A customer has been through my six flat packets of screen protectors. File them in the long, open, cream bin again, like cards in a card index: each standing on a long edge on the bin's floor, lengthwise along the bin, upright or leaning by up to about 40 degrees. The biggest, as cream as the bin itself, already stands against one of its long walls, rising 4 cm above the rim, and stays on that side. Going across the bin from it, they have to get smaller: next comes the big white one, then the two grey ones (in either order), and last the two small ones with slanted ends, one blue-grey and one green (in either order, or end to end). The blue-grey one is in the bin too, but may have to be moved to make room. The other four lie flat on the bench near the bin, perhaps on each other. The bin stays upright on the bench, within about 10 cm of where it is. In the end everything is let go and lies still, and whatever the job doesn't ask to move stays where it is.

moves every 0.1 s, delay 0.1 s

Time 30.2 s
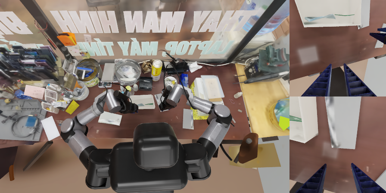C573 R539797317483599497596517524044e602716287 L489774308543590503590457504026e407725274

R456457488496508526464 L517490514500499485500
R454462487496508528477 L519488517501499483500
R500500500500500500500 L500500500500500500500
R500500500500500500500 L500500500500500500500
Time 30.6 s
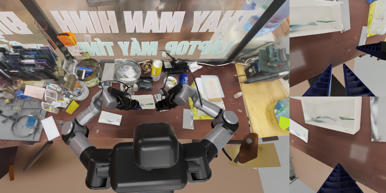C573 R524783312454588495587547514000e608717281 L495771313558582503582442504025e407728272

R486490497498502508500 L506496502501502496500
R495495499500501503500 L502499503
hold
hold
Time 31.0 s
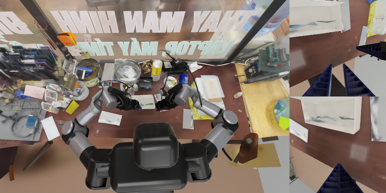C573 R523782312451587495586550513000e608717281 L496770313559581503581441503025e407728272

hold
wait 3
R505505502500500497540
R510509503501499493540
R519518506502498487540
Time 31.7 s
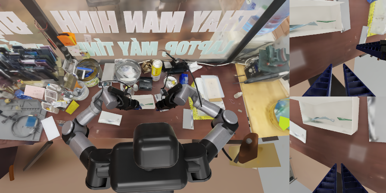C573 R524783313454589496588546513020e607716282 L496770313559581503581441503025e407728272

R525525508503497482540
R530531510503496478540
R532534511503496476527
R524533511502497481511
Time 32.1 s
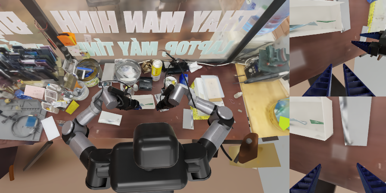C573 R536794317481598499596519519079e602716287 L496770313559581503581441503025e407728272

R514530509501498488500
R507528508500499492500
R503526506500499495500
R500522506e487515500
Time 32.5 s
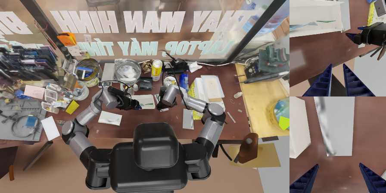C573 R542806321498600501598502521085e594720290 L496770313559581503581441503025e407728272

R498519504e489514499
R497510501
R499503500
hold
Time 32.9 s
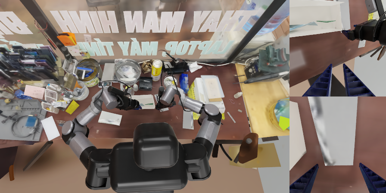C573 R541811323499600501598501522085e591724290 L496770313559581503581441503025e407728272

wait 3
R500506499500500499500
R500511500
R499512499
R500510499
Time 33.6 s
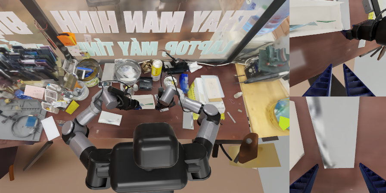C573 R541814323500600501598500522085e590725290 L496770313559581503581441503025e407728272

R500506499499499500460
R500502500500499500460
R499500500500500500460
R500500500500500500460
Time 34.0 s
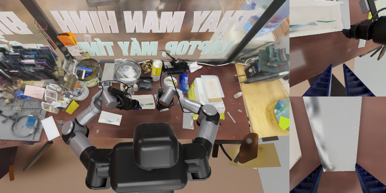C573 R541816323500600501597500522067e589726290 L496770313559581503581441503025e407728272

R500500499500500500460
R500500500500500500460
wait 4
R501493497
R501486495
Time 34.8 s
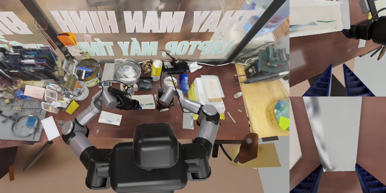C573 R542816323500600500597500522067e590726290 L496770313559581503581441503025e407728272

R500478491
R499473488
R497467481500500502490
R495463476500500504490
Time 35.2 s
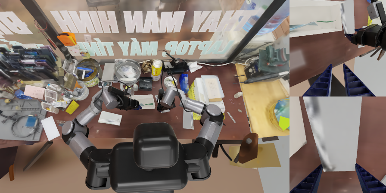C573 R542809319500600500598500522067e593723290 L496770313559581503581441503025e407728272

R488463474500501509490
R483464472499502512490
R474467474498503519490e524499481
R466469476497504524490e525504475
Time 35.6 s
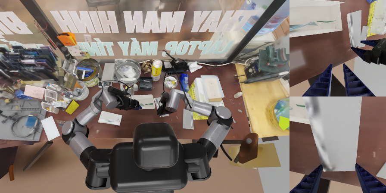C573 R536792306485599498597515519067e603718285 L496770313559581503581441503025e407728272

R463475479496506527490 L502499502500499498500
R460479482496506529490 L504497504500499495500
R465483484496506526490 L507496507500499492500
R468485486497506523490 L509495509500499490500
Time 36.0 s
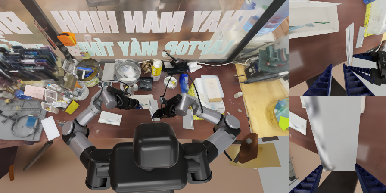C573 R520782298447585496584553510067e612721273 L497769315563578504578437503025e407729271

R477489490498504517490 L507496508499499492500
R486493493498502511490 L504498506499499494500
R493496498499501506490 L502499503500499497500
R498498500e499506496
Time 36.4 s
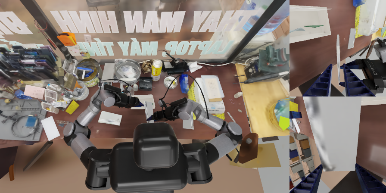C573 R511778294430572496572570504067e615724266 L500767317571571504571429503025e408731270

R499499501
hold
hold
hold
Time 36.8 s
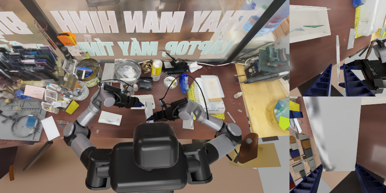C573 R511778294429570496570571504067e615726265 L500767317571570504570429504025e408731270

hold
L505504502
L510508504
L512510502
L510509501
L506505500501500500476
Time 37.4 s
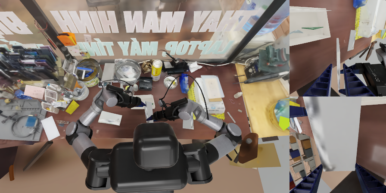C573 R511778294429570496570571504067e615726265 L503770319571570504570429504025e410733271

L503501500501500500476
L501501499500500500490
L501501499500500500493
L501501499500500500493
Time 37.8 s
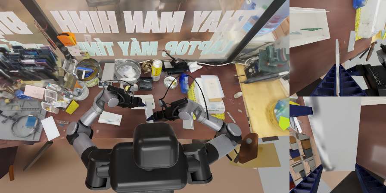C573 R511778294429570496570571504067e615726265 L504771319571570505570429504008e411734271

L501501499499501500493
R500499500500500500519 L500501499
R499499500500500500519
R500499500500500500515
hold
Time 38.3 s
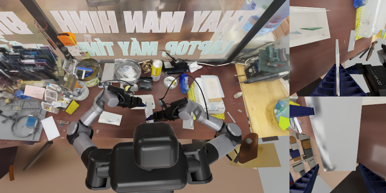C573 R511778294429570496570571503084e615726265 L504771319571570505570429504008e411734271

hold
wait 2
R504497501
R508492501
R517491502501500498500 L499499501499497502493
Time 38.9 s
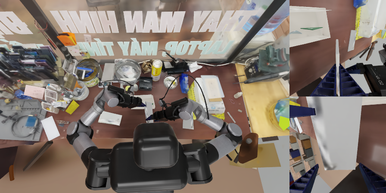C573 R511777294429570496570571503084e615726265 L504771319571570504570429504008e411734271

R523491502501500497500 L498499503498494503493
R531502504500501493512 L495499506496489506493
R538513505500502489512 L492499508493484509493
R543519506500502487507 L492497509492481510493
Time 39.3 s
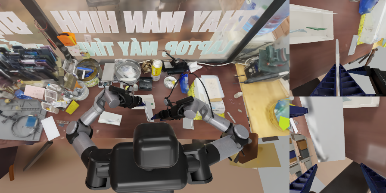C573 R523776295435576497575566504093e620718262 L503771320565576509573435519008e411732273

R546522507500502485500 L491497510492479511493
R547523506500503485500 L490497510491478511493
R547523505499502485500e504494493 L490497511491478511493
R547523505499502485500e503498494 L491497511491478510493
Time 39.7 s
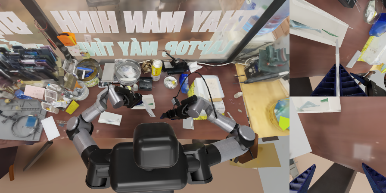C573 R539783297449586499586551502096e623712260 L499771324550585515572449548008e413728277

R545521507500503486500 L491497511491477510493
R547521506500503486500 L491498511491477510493
R548523504499502486500 L491497512491477510493
R548523504499502485500 L490497512491476510493
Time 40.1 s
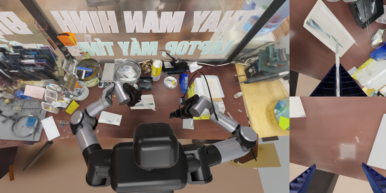C573 R559792300469595501595531499096e624710259 L495770328531594516556469577008e420723285

R547523504500503485500 L490497512491476509493
R541522504500502487500 L490498511491476509493e516477515
R537523502499502489500 L490498512491475509493e516474515
R528523502499502492500 L490497512493478508493
